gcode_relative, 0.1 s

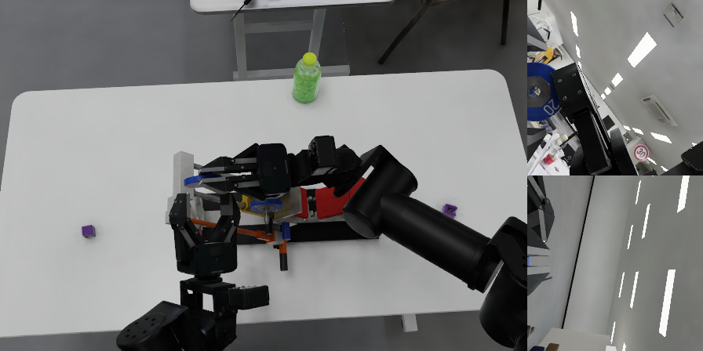R 450 91 364, -11 97 22, 98 7 20, 10. L 433 100 328, 94 -3 33, 18 -79 -58, 73. Camera 154 25 1107, 37 -2 -93, -6 -100 0

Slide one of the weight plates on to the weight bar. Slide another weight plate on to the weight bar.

T1 G91 G1 X8.9 Y-2.9 Z-6.8 A-3.6 B1.0 C-0.8 S0.0
T2 G91 G1 X-12.4 Y-8.3 Z-7.1 A-0.2 B1.0 C-0.2 S73.1
